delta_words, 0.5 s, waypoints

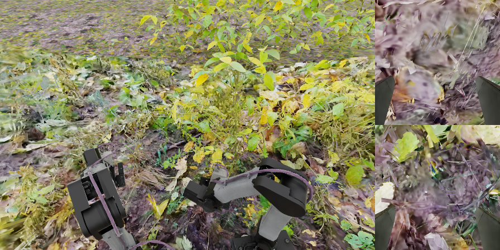R 120 850 438, 27 66 70, 94 -3 -33, 85. L -333 826 466, -11 88 46, 97 -1 26, 86. Camera 987, 0 69 72, 100 0 0

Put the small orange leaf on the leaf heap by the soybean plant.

R left 1 near 1 tipnear 1 tipleft 1 open 1 L right 0 tipaway 0 open 1
